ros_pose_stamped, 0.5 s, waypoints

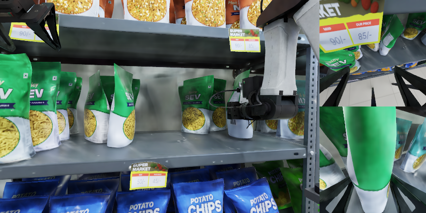R 408 -371 116, 89 -45 -8, -45 -89 0, 77. L 199 278 277, 83 -15 -54, -18 -98 0, 97. Camera -150 64 156, 99 -16 -3, -16 -99 0
right_pose: {position: {x: 0.4083, y: -0.3708, z: 0.1165}, orientation: {x: 0.716, y: -0.170, z: 0.659, w: 0.155}}
right_gripper: {position: 0.0767}
left_pose: {position: {x: 0.1991, y: 0.2778, z: 0.2769}, orientation: {x: 0.875, y: -0.078, z: 0.475, w: 0.042}}
left_gripper: {position: 0.0972}

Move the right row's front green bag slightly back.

right_pose: {position: {x: 0.3812, y: -0.3742, z: 0.1198}, orientation: {x: 0.666, y: -0.290, z: 0.624, w: 0.288}}
right_gripper: {position: 0.0714}
left_pose: {position: {x: 0.1990, y: 0.2777, z: 0.2766}, orientation: {x: 0.876, y: -0.078, z: 0.475, w: 0.042}}
left_gripper: {position: 0.0982}
